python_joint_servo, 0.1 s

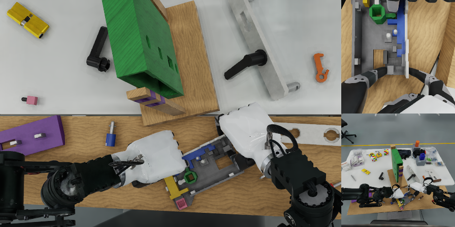R joints 34 -27 12 81 -101 -1 -7, 321 -90 23, -22 37 -90, 85 53 1, 31, tips -3 110 204, -4 161 211, -13 120 143, -34 125 144, -52 130 146. L joints -51 15 4 -91 110 -20 20, 245 15 24, -28 2 -96, 51 -85 -17, 18, tips 11 116 205, 12 155 209, 20 119 144, 41 125 145, 59 131 146. Camera 317 -162 859, 6 22 -97, 12 -97 -21
right.servo_j([0.599, -0.463, 0.207, 1.413, -1.761, -0.020, -0.125])
right.gripper.move(0.031)
right.move_thumb(-0.003, 0.110, 0.204)
right.move_index(-0.004, 0.161, 0.211)
right.move_middle(-0.013, 0.120, 0.143)
right.move_ring(-0.034, 0.125, 0.144)
right.move_little(-0.052, 0.130, 0.146)
left.servo_j([-0.887, 0.257, 0.074, -1.587, 1.917, -0.346, 0.358])
left.gripper.move(0.018)
left.move_thumb(0.011, 0.116, 0.205)
left.move_index(0.012, 0.155, 0.209)
left.move_middle(0.020, 0.119, 0.144)
left.move_ring(0.041, 0.125, 0.145)
left.move_little(0.059, 0.131, 0.146)

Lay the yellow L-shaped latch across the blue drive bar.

right.gripper.move(0.000)
right.move_thumb(-0.003, 0.109, 0.205)
right.move_index(-0.004, 0.162, 0.211)
left.servo_j([-0.894, 0.263, 0.073, -1.577, 1.919, -0.343, 0.344])
left.gripper.move(0.000)
